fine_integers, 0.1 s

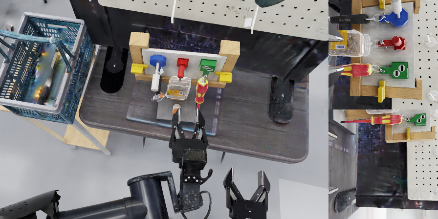R 356 -151 122, 99 10 -7, 10 -99 -1, 71. L 455 31 201, 98 18 -10, 18 -98 -1, 39. Camera 231 46 857, 32 7 -94, 21 -98 0
35645,-15074,12182,-22403,-1051,-20924,7059,45534,3111,20137,-22270,-1974,-20192,3944

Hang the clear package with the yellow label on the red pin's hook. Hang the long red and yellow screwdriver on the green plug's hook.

35663,-15050,12195,-22411,-1052,-20919,7105,44409,3896,19957,-22303,-1992,-20182,3918
